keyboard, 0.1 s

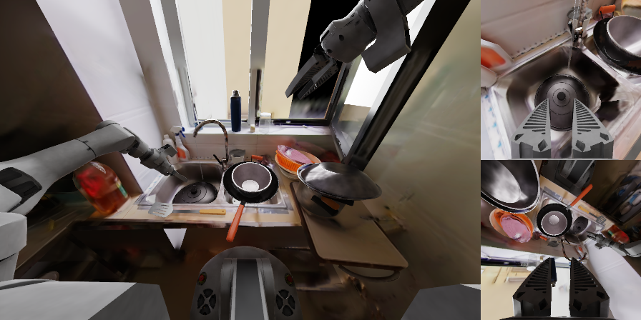R 170 51 452, -42 75 51, -87 -16 -47, 48. L -333 504 591, 28 88 39, 79 2 -62, 58. Base. Camera 729, 0 54 84, 100 0 0

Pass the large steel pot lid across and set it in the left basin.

esc
